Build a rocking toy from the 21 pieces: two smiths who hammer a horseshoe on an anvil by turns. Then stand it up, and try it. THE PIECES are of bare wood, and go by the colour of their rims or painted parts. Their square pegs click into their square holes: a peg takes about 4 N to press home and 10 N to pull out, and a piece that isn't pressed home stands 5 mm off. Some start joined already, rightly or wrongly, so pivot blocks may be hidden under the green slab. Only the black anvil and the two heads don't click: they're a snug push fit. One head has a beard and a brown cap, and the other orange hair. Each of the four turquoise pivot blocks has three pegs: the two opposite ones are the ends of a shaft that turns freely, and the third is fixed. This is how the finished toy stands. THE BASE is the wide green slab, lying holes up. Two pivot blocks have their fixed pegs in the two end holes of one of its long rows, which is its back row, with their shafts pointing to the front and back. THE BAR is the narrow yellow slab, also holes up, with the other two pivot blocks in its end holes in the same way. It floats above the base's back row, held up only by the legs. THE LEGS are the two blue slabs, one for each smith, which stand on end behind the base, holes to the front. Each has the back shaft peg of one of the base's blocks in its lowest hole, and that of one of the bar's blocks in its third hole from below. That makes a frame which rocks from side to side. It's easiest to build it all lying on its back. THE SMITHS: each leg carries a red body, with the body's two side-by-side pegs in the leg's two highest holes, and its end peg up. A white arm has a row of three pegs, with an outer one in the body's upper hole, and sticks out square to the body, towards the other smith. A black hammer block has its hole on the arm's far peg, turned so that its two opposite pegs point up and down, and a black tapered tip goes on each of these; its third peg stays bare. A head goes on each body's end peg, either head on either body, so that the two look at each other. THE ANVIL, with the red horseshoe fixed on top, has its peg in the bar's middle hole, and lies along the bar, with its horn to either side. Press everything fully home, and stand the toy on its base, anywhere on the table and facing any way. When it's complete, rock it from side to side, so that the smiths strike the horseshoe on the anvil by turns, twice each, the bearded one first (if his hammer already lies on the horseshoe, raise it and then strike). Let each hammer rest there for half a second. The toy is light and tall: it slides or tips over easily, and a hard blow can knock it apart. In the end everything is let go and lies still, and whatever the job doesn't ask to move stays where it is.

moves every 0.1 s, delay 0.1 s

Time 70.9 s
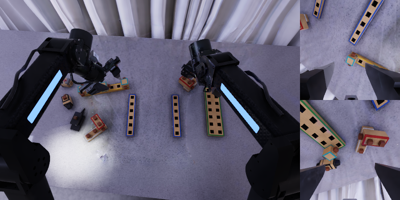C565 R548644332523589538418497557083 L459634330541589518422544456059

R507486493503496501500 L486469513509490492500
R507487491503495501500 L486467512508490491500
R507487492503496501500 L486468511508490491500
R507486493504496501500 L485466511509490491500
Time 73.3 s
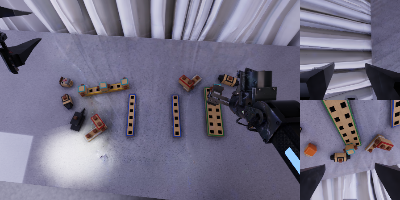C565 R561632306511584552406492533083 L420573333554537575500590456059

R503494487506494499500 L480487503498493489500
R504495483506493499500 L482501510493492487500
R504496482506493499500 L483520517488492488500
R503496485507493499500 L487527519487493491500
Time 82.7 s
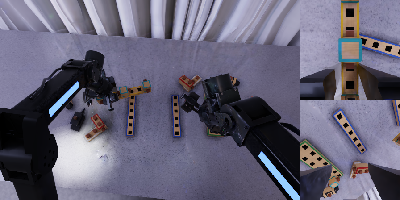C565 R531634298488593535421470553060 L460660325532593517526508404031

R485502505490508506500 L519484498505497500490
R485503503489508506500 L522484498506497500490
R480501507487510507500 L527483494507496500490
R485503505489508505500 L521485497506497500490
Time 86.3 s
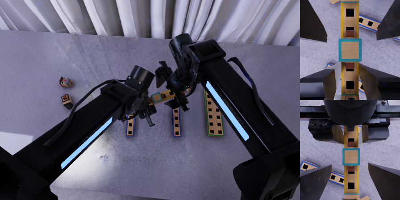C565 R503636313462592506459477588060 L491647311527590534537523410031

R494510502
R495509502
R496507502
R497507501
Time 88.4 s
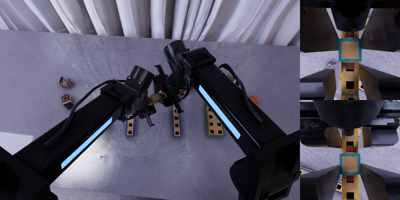C565 R501642313462592506459477588031 L491646311527590535537524410037

L498501500500500501517
R499496501 L496504498
R499496501 L496504498
R499496501 L496504498
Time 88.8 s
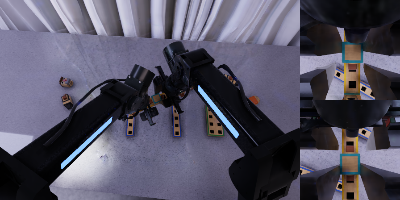C565 R501642313462592506459477588031 L492646312528589535537524410053

R499497500 L496504498
L496504498
L497503498
L498502498
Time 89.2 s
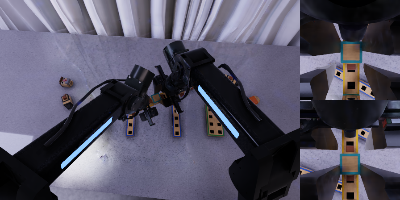C565 R501642313462592506459477588031 L491646312527590535537524410053

L498502499
hold
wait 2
L498493497
L496485495
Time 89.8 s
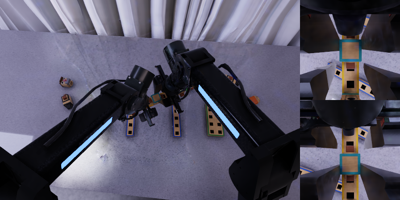C565 R501642313462592506459477588031 L491647311526590534537524410053

L494475491
L493469490
L483472493503503498500
L472477497504506496500
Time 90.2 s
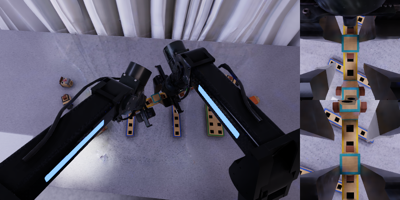C565 R501642313462592506459477588031 L487637308527590535536525410053

L469481499505508495500
R499500499502499505490 L472480500507511493500
R499500498504499510490 L474478499508513492500
R498499500505499511490 L477480500508512493500
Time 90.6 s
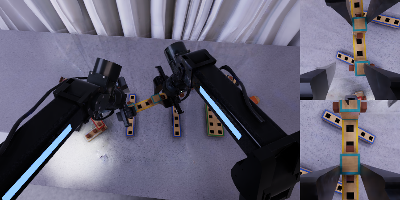C565 R501642312457590507460474588031 L473631308537585537529527408053

R497498501506499513490 L479482500509513492507
R496498499507498516490 L479482500510515491507
R496498499507497518490 L481483500511516490500
R495497500508497519490 L486485500512517490500
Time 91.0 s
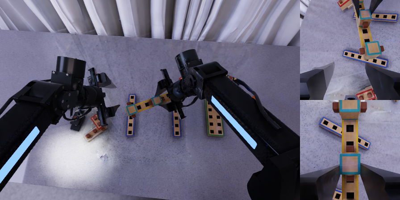C565 R501642311442580512465462586031 L463626309550577539519534408059

R494496499509497519490 L493489499513518489500
R494495499509497519490 L495490500513518489500
R494494500509498519490 L499492500513517490500
R495494499509498519490 L500494500513517490500
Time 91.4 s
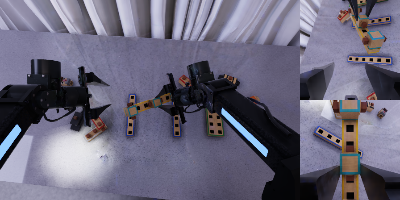C565 R499643310425564517473447581031 L459624309567565536506543410059

R495494498509497520490 L502496500513517490500
R495493499509497520490 L503497500513517489500
R496492498509497520490 L508499500513517489500
R496492498509497520490 L511501500513516489500
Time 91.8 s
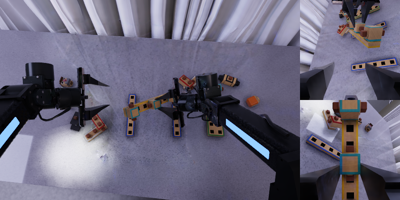C565 R498642308413544521486435575031 L460626309581551528495553416059

R496493497508497519490 L516503500514516489500
R497494496508497519490 L520506500514516489500
R497493496508497519490 L528511500513516490500
R498493496508497517490 L530512500512514490500
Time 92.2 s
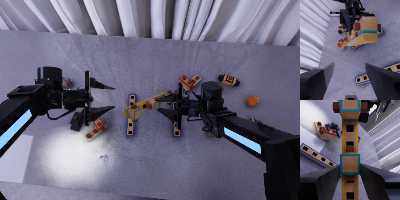C565 R497642307405521522500428569031 L466631309591538517488564424059

R498492497507497513490 L524508500510511492500
R499493497505498510490 L520505500508508493500
R500495496504498508490 L517504501507506495500
R500497496503498507490 L516503501506505495500
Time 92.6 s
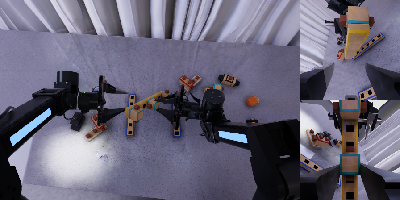C565 R496640307403507521509424565031 L475636309595530510484571432059

R500498496503499505490 L513502501504504496500
R500498496503499504490 L511501500503504496500
R500499497502499504490 L510500500502503496500
R500499497502499503490 L509500500503503496500
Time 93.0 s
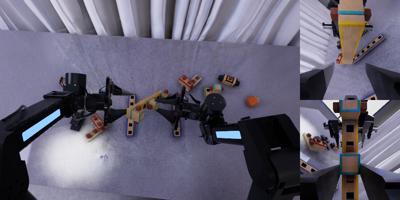C565 R496639307402501521512423563031 L479638309596528507484574434059

R500499497502499503490 L508499500503503496500
R500499497502499503490 L508500499502503496500
R500500498502500503490 L508499499502503497500
L505498499502502497500
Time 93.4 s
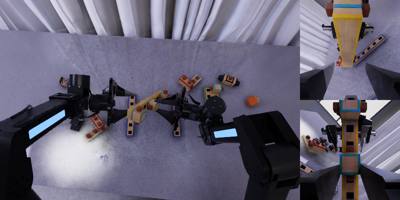C565 R496639306402498520515423562031 L481639309596526506484575436059

L503496500501502498500
L502496500
L502496499
L502497499
